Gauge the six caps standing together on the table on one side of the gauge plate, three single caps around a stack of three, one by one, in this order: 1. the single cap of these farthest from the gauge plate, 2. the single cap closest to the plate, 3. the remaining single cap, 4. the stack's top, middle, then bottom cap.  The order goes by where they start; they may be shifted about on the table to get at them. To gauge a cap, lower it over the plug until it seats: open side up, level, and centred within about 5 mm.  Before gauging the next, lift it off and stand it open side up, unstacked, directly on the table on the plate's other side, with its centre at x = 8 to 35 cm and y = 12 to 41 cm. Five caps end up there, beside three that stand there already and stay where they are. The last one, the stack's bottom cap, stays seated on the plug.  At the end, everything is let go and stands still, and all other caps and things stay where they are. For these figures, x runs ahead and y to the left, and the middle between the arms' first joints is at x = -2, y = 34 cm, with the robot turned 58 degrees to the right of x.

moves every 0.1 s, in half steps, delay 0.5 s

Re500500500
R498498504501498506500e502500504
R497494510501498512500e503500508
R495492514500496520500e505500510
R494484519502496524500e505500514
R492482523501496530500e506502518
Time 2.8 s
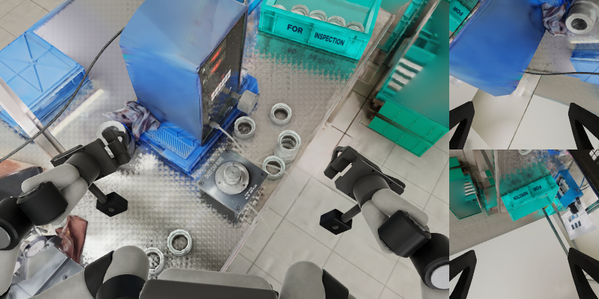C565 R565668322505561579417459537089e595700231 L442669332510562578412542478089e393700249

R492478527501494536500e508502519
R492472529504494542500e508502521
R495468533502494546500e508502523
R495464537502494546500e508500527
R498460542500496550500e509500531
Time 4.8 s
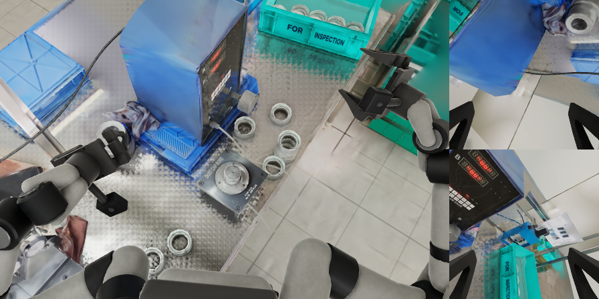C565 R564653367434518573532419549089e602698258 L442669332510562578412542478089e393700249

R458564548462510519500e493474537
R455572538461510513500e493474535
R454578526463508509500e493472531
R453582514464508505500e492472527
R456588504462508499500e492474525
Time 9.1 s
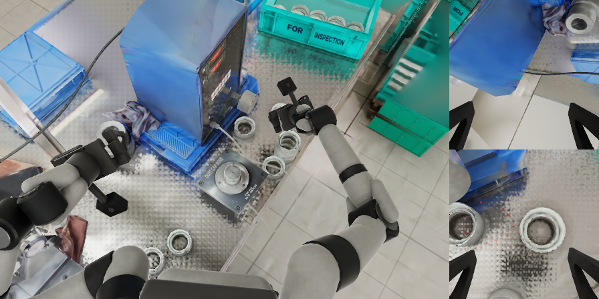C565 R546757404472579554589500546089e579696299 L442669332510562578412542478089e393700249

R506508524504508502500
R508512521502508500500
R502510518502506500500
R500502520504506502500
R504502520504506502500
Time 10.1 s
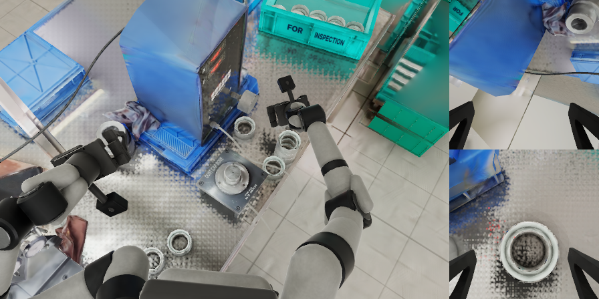C565 R548765413478578558594500535089e569700305 L442669332510562578412542478089e393700249

R503494506
R503494506
R505492508
R504494506
hold
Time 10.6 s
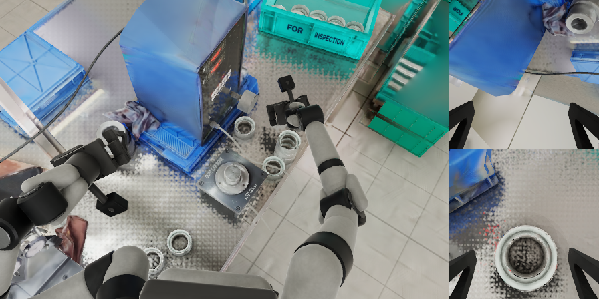C565 R548767415479578559594500533089e566701306 L442669332510562578412542478089e393700249

hold
hold
R500512502
R500526502
R498538498
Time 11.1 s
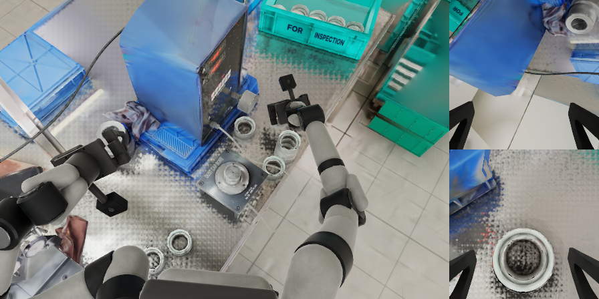C565 R549766415479577560595500532089e566701307 L442669332510562578412542478089e393700249

R496544496
R494542495
R494536497
R496522498498498502460
R496512496498498502460
R496504498500498500460
R498504498500500500460
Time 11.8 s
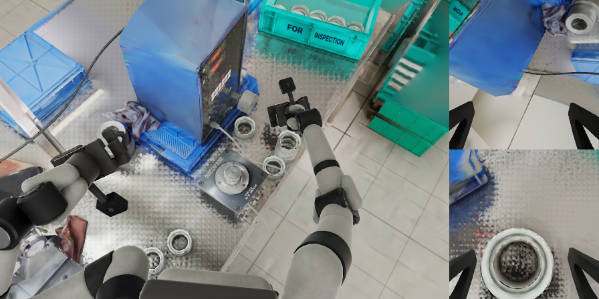C565 R550772416481576562595498531089e563702307 L442669332510562578412542478089e393700249

R500488496498500500460
R498470496498498502460
R485442489500492500490
R479422484502486498490
R465412469502474498490
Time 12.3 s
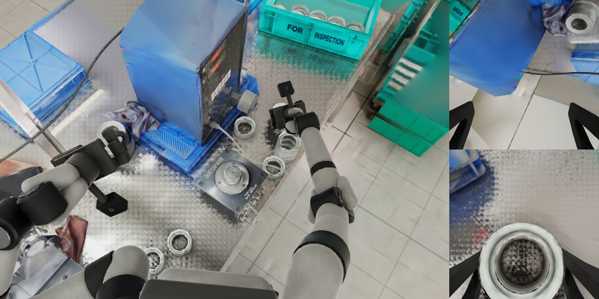C565 R550775416480577561595499532069e562703308 L442669332510562578412542478089e393700249

R462414455502466498490
R467434447500466498490
R473452446500468498490
R473466444500466498490
R471470442498464500490
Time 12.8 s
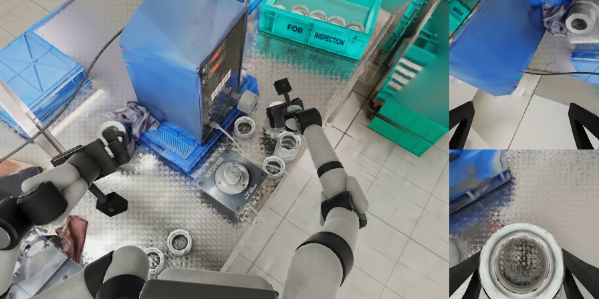C565 R544766413474577559592501539069e568701305 L442669332510562578412542478089e393700249

R469466444500464500490
R471464446502464500490
R469464444504462500490
R469466442502462498490
R471468442502464498490
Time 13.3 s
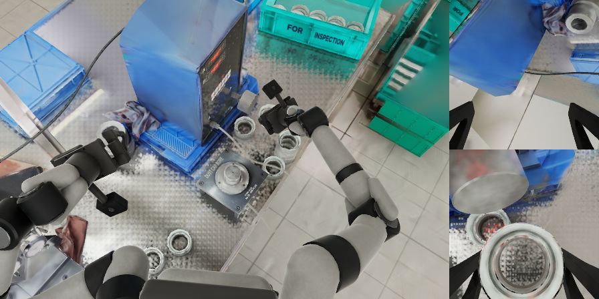C565 R535754399459577548576500565069e580694298 L442669332510562578412542478089e393700249

R469466444502464500490
R469468442502462500490
R469470442500462498490
R467470441500462498490
R467470441502462500490
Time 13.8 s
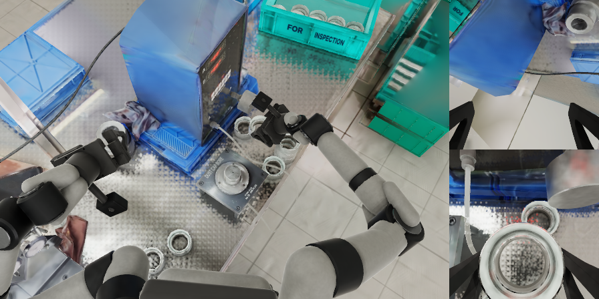C565 R526747385445577533552501586069e587686292 L442669332510562578412542478089e393700249

R467474439502462500490
R468482436500462498490
R480490460500478500490
R483494465500480500490
R485500461500478500490
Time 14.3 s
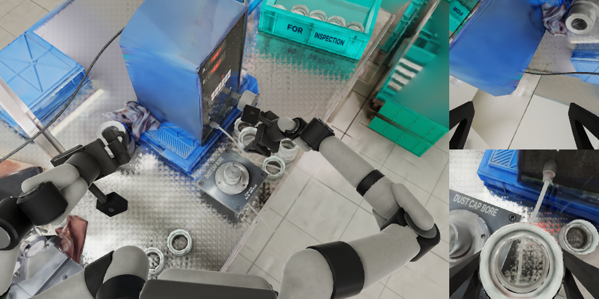C565 R517740371437576514522500598069e590680289 L442669332510562578412542478089e393700249

R478500456500476500490
R485498471500484500490
R492502479500488498490
R492504479500488498490
R488504475498488500490
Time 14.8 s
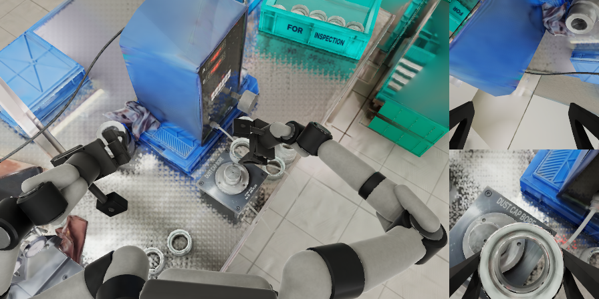C565 R511737359435576499498499600069e591677287 L442669332510562578412542478089e393700249

R488502477498488500490
R490502481500490500490
R490504481500490500490
R490504479498490500490
R492504481498492500490
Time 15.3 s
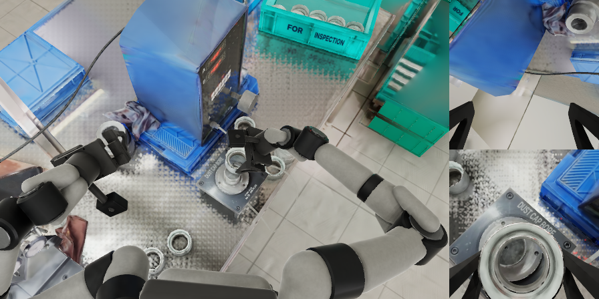C565 R509738353436577491485499599069e591677287 L442669332510562578412542478089e393700249

R493502485498494502490
R493500489
R495500492
R497500494
R497500494
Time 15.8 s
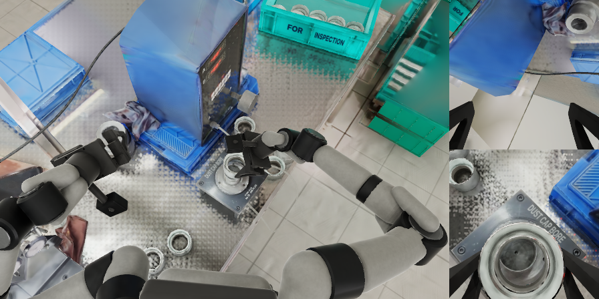C565 R507739350438577487479499598069e591677287 L442669332510562578412542478089e393700249

R497500492
R497500494
R498500496
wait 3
R496508498
R494516499
